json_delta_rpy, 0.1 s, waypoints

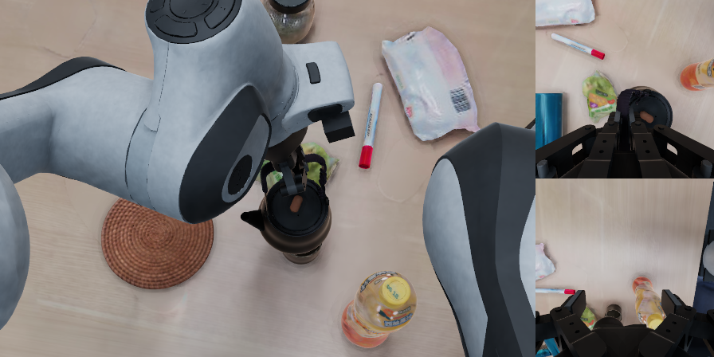R 332 -249 303, 0 -2 -100, -100 0 0, 85. L 411 -35 206, 9 -25 -97, -94 -33 0, 6. Camera 118 -47 889, 36 6 -93, 15 -99 0

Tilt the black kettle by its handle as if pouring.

{"left": {"position": {"x": 11.7, "y": -58.7, "z": -5.0}, "rotation": {"roll": -0.7, "pitch": 1.3, "yaw": -0.2}, "grip": 0.00}}
